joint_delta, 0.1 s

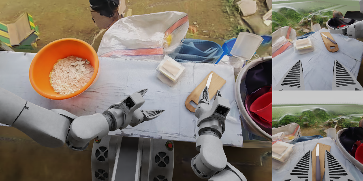R joints -98 -25 7 -143 51 -45 -49, 504 -349 102, 83 -27 -49, -31 -95 0, 41. L joints -42 27 148 -136 -102 -20 39, 438 -102 115, 50 -59 -64, -76 -65 0, 103. Camera 240 -76 767, 35 7 -94, 8 -100 -4

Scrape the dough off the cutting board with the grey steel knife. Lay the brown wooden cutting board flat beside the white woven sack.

done
